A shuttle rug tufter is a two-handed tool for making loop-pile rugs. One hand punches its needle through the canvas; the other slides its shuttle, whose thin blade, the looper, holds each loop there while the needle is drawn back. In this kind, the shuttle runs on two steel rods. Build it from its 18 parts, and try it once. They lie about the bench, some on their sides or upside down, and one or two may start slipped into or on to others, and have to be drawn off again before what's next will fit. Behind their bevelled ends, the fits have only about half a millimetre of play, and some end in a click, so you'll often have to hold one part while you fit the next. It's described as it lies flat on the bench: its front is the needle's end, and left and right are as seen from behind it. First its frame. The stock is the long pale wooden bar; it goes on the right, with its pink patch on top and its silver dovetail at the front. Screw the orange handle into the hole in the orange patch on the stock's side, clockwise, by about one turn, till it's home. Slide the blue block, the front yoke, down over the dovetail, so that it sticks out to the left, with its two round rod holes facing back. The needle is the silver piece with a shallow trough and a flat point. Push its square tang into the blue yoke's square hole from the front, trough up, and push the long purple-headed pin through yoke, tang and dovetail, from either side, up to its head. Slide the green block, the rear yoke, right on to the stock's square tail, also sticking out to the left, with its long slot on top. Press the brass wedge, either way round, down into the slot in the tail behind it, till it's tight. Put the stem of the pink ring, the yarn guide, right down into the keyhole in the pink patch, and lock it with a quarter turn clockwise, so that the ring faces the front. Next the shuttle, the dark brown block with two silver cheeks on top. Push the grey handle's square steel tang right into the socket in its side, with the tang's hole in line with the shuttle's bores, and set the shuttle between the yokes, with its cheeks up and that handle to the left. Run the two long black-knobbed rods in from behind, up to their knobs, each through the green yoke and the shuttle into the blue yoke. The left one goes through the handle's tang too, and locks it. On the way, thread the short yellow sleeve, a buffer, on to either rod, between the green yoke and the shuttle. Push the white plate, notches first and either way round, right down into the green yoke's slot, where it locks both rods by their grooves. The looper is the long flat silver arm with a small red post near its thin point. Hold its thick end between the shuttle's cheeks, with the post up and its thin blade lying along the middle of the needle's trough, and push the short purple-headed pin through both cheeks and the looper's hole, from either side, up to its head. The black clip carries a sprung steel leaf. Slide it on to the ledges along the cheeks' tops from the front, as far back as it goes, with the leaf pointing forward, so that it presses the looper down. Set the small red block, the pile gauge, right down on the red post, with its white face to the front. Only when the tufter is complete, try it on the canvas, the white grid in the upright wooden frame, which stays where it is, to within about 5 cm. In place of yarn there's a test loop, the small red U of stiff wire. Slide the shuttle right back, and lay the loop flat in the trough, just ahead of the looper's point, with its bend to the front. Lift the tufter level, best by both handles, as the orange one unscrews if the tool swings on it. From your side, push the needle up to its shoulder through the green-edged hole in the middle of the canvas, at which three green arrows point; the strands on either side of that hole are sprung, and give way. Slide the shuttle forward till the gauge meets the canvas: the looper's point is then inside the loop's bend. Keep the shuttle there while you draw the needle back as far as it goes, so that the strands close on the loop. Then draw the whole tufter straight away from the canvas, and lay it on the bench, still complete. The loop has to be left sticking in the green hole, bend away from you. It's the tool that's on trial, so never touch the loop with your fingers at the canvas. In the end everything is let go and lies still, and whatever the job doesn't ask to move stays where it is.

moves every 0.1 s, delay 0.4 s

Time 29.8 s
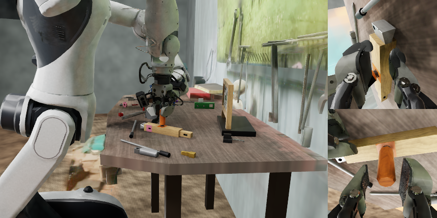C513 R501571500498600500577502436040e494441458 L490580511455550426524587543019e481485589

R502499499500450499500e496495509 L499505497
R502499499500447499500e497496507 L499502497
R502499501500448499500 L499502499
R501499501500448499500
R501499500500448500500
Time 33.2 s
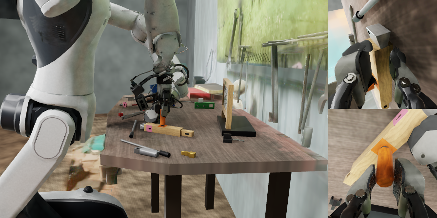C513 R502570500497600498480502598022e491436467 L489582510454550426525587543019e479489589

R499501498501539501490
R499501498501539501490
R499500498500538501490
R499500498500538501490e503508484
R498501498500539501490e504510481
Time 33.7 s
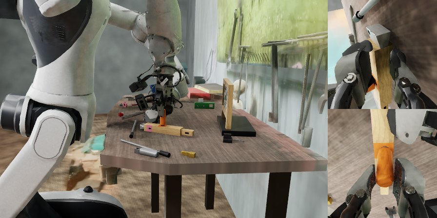C513 R502571500496600501551501586022e494441457 L489582510454550426525587543019e479489589

R498501498501539502490
R498501499501538502490
R498501499500539501490
R498501500500539501490
R499501501501538501490
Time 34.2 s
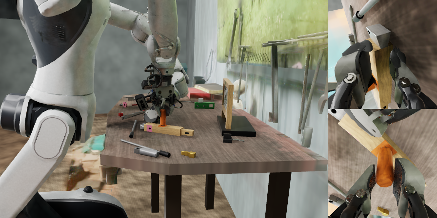C513 R502571500498600505595501530022e495444450 L489582510454550426525587543019e479489589

R499501501501538501490
R499501501501538501490e502522478
R499501501501539501490e501526476
R499501502502539501490
R499501502502538500490
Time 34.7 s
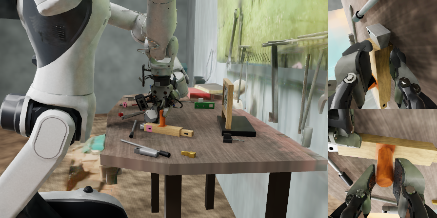C513 R502571499501600506591502459022e496450443 L489582509454550426525587543019e479489589

R499501503502539500490
R500501503501539500490
R500502503502539500490e501501504
R501501502501540500490
R501501501500544500490
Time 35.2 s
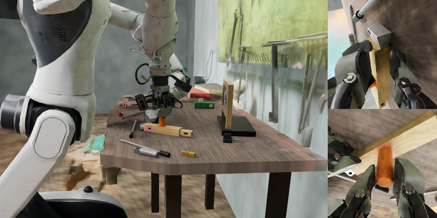C513 R501571499504600504541502409022e497462433 L489582509454550426525587543019e479489589

R501501501500547500490
R501501500500549501490e504490512
R500501499499549501490e504485515
R501501497498529500490
R501501497498507499490
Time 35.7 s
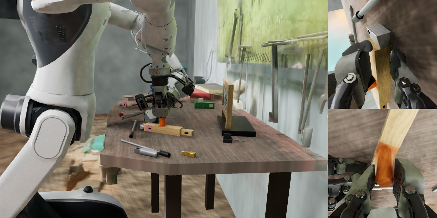C513 R501572500506600503479504402022e496468430 L489582510454550426525587543019e479489589

R502501498
R502501498
R502502498
R502502498
R501501499
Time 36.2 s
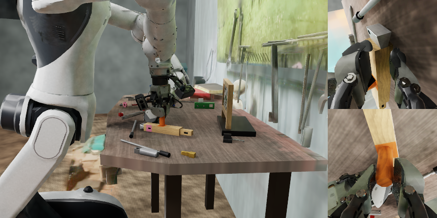C513 R501572500505600500435503424021e497466433 L489582510454550426525587543020e479489589

hold
hold
hold
R500501500501510500490
R500501500502520500490
R500500500501514500490
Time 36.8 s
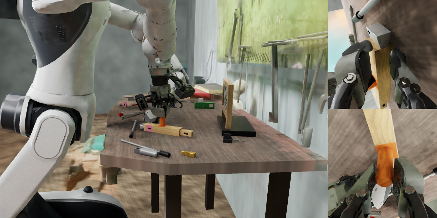C513 R501572500506600500435503424021e497466434 L489582510454550426525587543020e479489589

R500499501501504500490
hold
R501500502
R501500502
hold
hold
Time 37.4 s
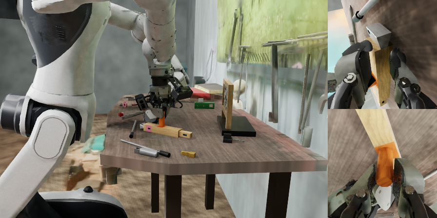C513 R501572499506600499423504437021e497467433 L489582510454550426525587543020e479488590

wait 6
L505493509
L511485519
L518477525
L520473524
R500487500 L527469516502488504512
R500474500 L533467508506476510512
R494478501501487500490 L532466504507474512522
R487489501503473501490 L530467504506476511516
R480495500504467502490 L524472502504481508510
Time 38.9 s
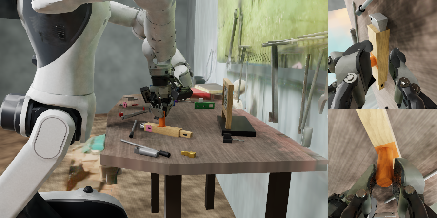C513 R501572500506600500422504437021e497467433 L495575521456551426522586546020e479483596

R480496499504466502490 L518477501503485506500
R479495500505462501490e496491492 L509486498501493503500
R478495502506460500490e497486495 L504491497
R480495498505458499490 L502495496
R481495498506458498490 L502495496
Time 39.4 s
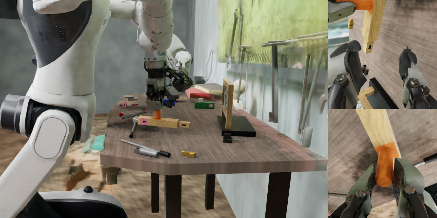C513 R496565501503600506451507413021e495463428 L509563525478555419484579559044e477472607

R484495498507456497490e497463510 L502495496
R485495498507455496490e497459515 L501496497
R492495496506456493490 L500498498
R494495498508458492490 L500499498
R497495499509459491490
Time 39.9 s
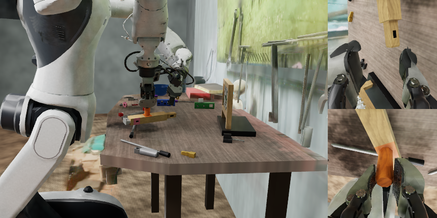C513 R486562503495598520523520405021e493457426 L510561525480555419480579559044e477469608

R499496500509459491490
R504496501510459490490
R508496501511460489490e496494497
R512495502511462488490e497498493
R514495504512463488490
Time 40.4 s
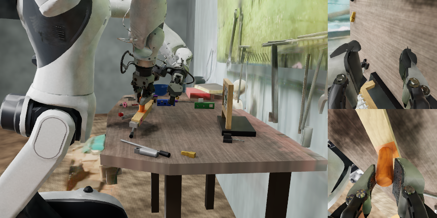C513 R482560504488595530586525455021e491443430 L510560524480555419481579558044e477469608

R518495505514463487490
R520495505514463486490
R521496505514465485490
R521496505515466485490
R520496505514469487490e501514490
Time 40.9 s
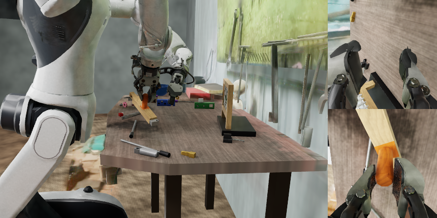C513 R486557507482590539595506530021e490441429 L511560524480555419481579558044e477469608

R520496506512473488490e502513493
R517496506511478489490
R515496506510481490490
R511497504508486492490
R509498503506489494490
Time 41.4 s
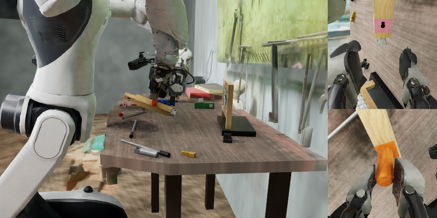C513 R496555509477585548556471578021e490445426 L511560524480555419481579558044e477469608

R503499502503493497490
hold
hold
hold
hold
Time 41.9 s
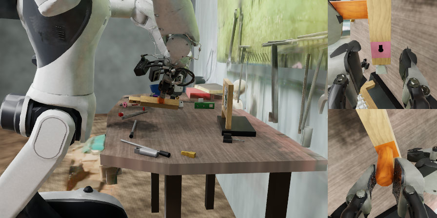C513 R502553511475581553527453584021e491447426 L511560524480555419481579558044e477469608

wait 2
L498502496
L496505492499499501500
L495506490
L496506491
L498505492
L499505493
L499503496
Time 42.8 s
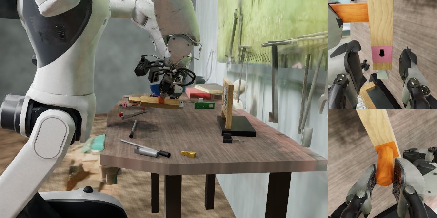C513 R502553511475581553525453584021e492447426 L510561522480554418480579557044e477470607

L499502497
L499503496
L498504494
L499503496
L500501499500500500490
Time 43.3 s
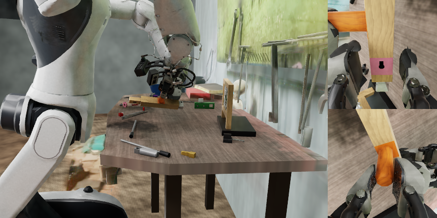C513 R502553511475581553525453584021e492447426 L509563519480554418479579557044e478472605

L501500500500499500490
L501500500500499500493
hold
hold
hold
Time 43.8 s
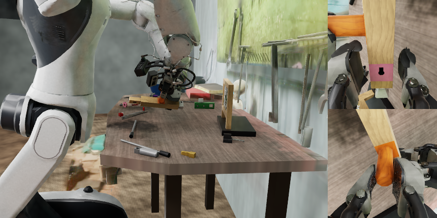C513 R502553511475581553525453584021e492447426 L508564517480554418479579557039e478473605

hold
L500500500500500500466
L500500500500500500466
L500500500499500500473
L500500500499500500473
L500500500500500500473
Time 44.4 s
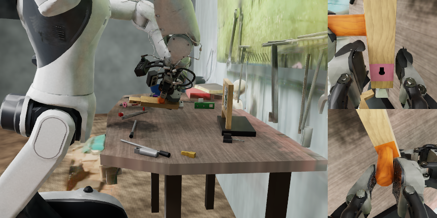C513 R502553511475581553525453584021e492447426 L508564517480554418479579557031e478473605

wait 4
R500500500500500500514
R500500500500500500514
R500500500500500500512
hold
R505485490
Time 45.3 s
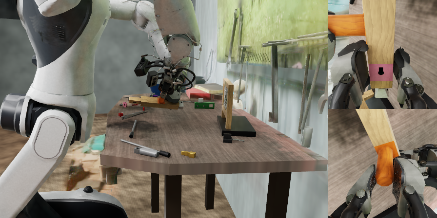C513 R502553511474581553525453584022e491447426 L508564517480553418479580557028e478473605

R509469480
R510477484 L504504505506491505490
R505493494 L508507511511482510490
R499501498 L508508515514478513490
L508509516515476514490
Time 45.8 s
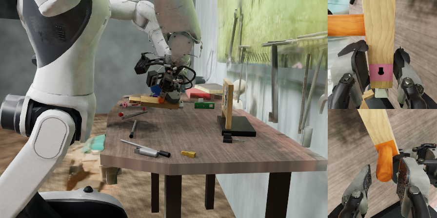C513 R503550509474581553525453584034e490446425 L508564517480553418479580557028e478473605

L508508516516475514490
L508508516516474514490
L509507514516474514490
L509508515516474515490
L510508514516474515490
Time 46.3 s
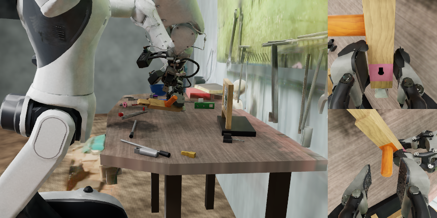C513 R505546507475581553525452584034e488442422 L513569524496569428443558558028e476468609

L510509513516475514490
L510508512515477513490
L510507512514478512490e510497479
L509509509511483509490e509500480
L509512509509488506490
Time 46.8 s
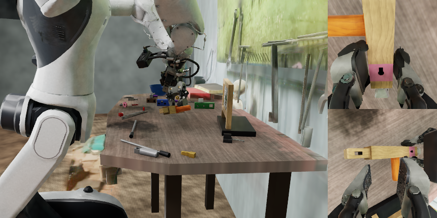C513 R504546507475581553525453584034e488442422 L517575533504588453408521532028e477466608

L505513506505492504490
L502513502503496502490
L500508501
L500504500
hold
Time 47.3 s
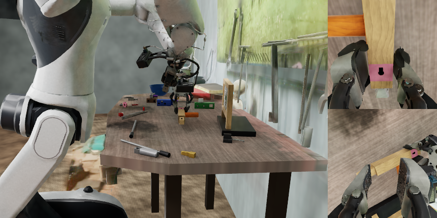C513 R504546506475581553525453584034e488442422 L521579539499596473400500503028e481466600

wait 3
L500502499
L500503499
L500505499
L500506499499500500490
L500506499
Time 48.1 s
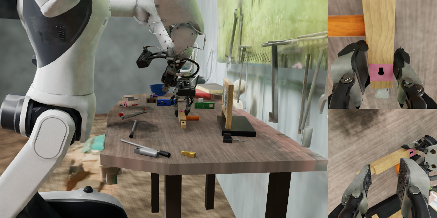C513 R504546506475581553525453584034e488442422 L521582539499597475400499501028e481468598

L500505499
L500503499
hold
hold
hold
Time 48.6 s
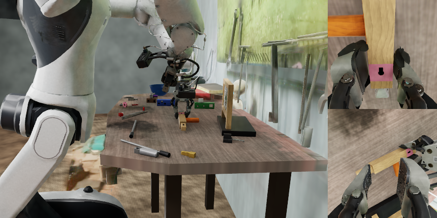C513 R504546506475581553525453584034e488442422 L521584539499596474400499501028e481470598

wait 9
L500501500500500500514
L500500500500500500514
L500500500500500500512
hold
L500481507
L500462513
L500455526499490498500
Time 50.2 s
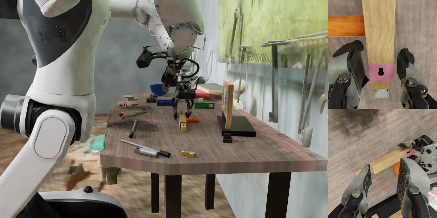C513 R504546506475581553525453584034e488442422 L521585539499596474400499501039e481469598

L496458533497480497500
L490471544496474497500
L489481548496471496500
L486492553496468496500
L485496554495466496500
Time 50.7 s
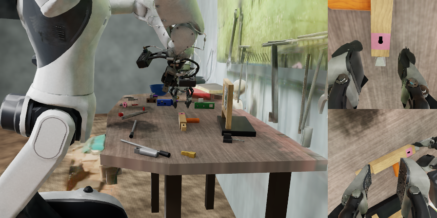C513 R504546506475581553525453584034e488442422 L521572546503596473400500491040e477461607

L483499555495465497507
L484499555495465497507e450502532
L485499555495465496506
L485500556495465496500
L486505551495468496500
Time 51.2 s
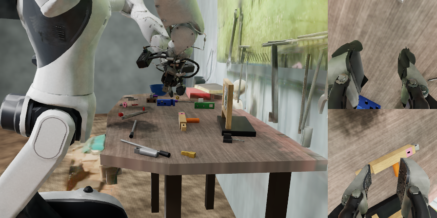C513 R504546506475581553525453584034e488442422 L516565571526593474421505438041e456457631

L487509547496470496500
L487519538497475498500
L489526531497480498500
L492527522498487499500
L493525517499491500500
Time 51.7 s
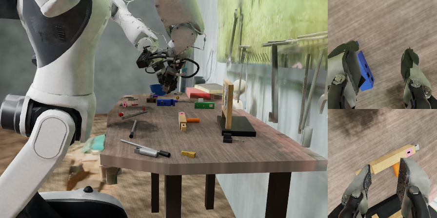C513 R504546506475581553525453584034e488442422 L511566599546588489471503404048e433460642

L497514507500496500500
L499505502
hold
hold
hold
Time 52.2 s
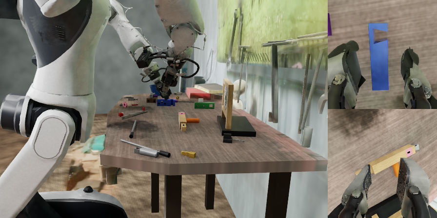C513 R504546506475581553525453584034e488442422 L507577611550587499498500400048e430464643

L500505501
L500510501
L499508500
L499507500499500500491
L500507500499500500491
L499508500500500501493
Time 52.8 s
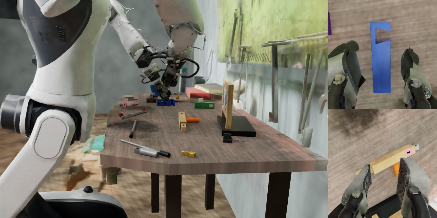C513 R504546506475581553525453584034e488442422 L507578612550586500499500400048e431465643

L500507499
L500504500
L500505500500500500494
L500506500500500500494
L499505499
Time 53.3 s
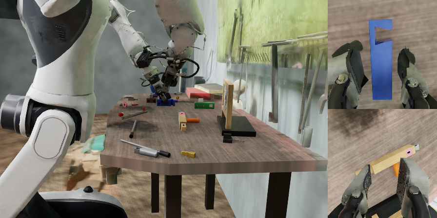C513 R504546506475581553525453584034e488442422 L507582612550587499499500400040e434466642

L500502500500500500466
L500500500500500500466
L500500500500500500475
L500500499500500500475
L500500499500500500475
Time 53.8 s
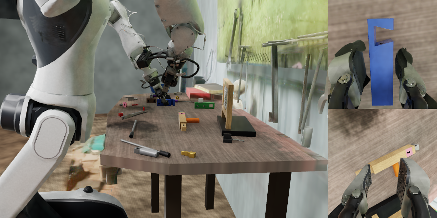C513 R504546506475581553525453584034e488442422 L507584612550587499499500400030e435467642

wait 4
L500489500
L500478500
L504480487
L506489472
L506494461
L506495462
L505495462
